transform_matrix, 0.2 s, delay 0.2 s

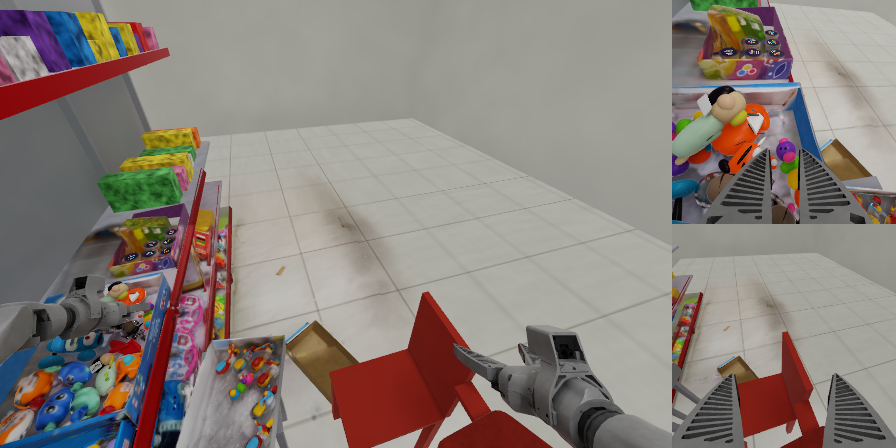R 352 -281 438, 76 -2 -64, -1 -100 3, 119. L 570 624 288, 67 3 -74, 15 -98 10, 37. Base. Camera 53 26 966, 81 0 -58, 0 -100 -1
right matrix: 0.645 -0.006 0.764 0.352 0.016 -1.000 -0.021 -0.281 0.764 0.025 -0.644 0.438; gripper: 0.119
left matrix: 0.722 0.153 0.675 0.570 0.180 -0.983 0.029 0.624 0.668 0.101 -0.738 0.288; gripper: 0.037
base: 0.000 0.000 0.000

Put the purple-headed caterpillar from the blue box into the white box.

right matrix: 0.645 -0.005 0.765 0.352 0.016 -1.000 -0.021 -0.281 0.764 0.025 -0.644 0.438
left matrix: 0.721 0.153 0.676 0.577 0.183 -0.983 0.028 0.623 0.668 0.103 -0.737 0.287; gripper: 0.038
